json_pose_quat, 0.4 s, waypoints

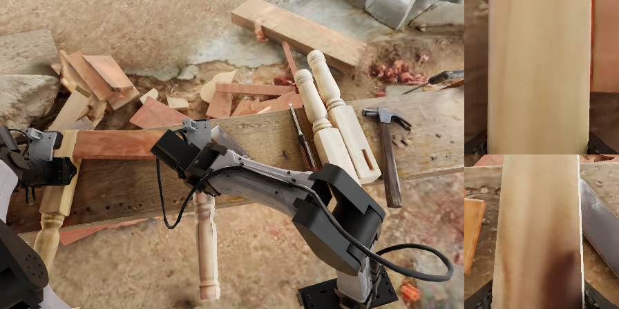R 393 -3 70, 58 -9 -81, -16 -99 0, 47. L 463 345 29, 37 -18 -91, -27 -96 8, 49. Camera 49 10 799, 41 -11 -91, -26 -97 0
{"right": {"position": [0.393, -0.003, 0.070], "rotation": [0.025, 0.948, -0.077, 0.308], "gripper": 0.047}, "left": {"position": [0.463, 0.345, 0.029], "rotation": [0.065, 0.969, -0.127, 0.201], "gripper": 0.049}}

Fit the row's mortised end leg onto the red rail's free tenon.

{"right": {"position": [0.395, 0.005, 0.052], "rotation": [0.027, 0.949, -0.078, 0.303], "gripper": 0.003}, "left": {"position": [0.457, 0.341, 0.027], "rotation": [0.092, 0.968, -0.124, 0.200], "gripper": 0.007}}
